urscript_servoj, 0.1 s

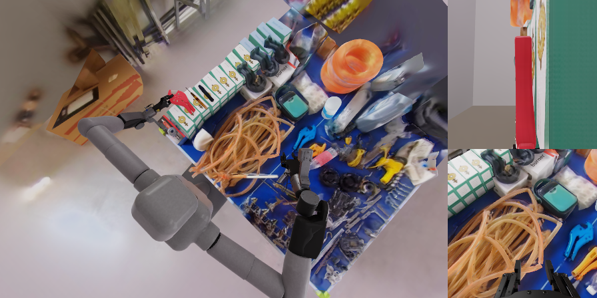R joints 142 73 -127 -107 98 53 12, 483 -226 405, 56 43 -71, 61 -79 0, 34. L joints -16 87 84 -80 11 -13 66, 377 496 157, 98 -19 -3, -4 -4 -100, 20. Camera 231 -52 1217, 10 9 -99, 65 -76 0
servoj([2.4705, 1.2794, -2.2124, -1.8663, 1.7022, 0.9184, 0.2050]) # right
rq_move(130) # right
servoj([-0.2826, 1.5147, 1.4608, -1.3995, 0.1850, -0.2310, 1.1597]) # left
rq_move(181) # left

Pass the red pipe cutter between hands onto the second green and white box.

servoj([2.4747, 1.2780, -2.2168, -1.8666, 1.7046, 0.9162, 0.2039]) # right
rq_move(129) # right
servoj([-0.2812, 1.5170, 1.4626, -1.4008, 0.1847, -0.2233, 1.1550]) # left
rq_move(255) # left
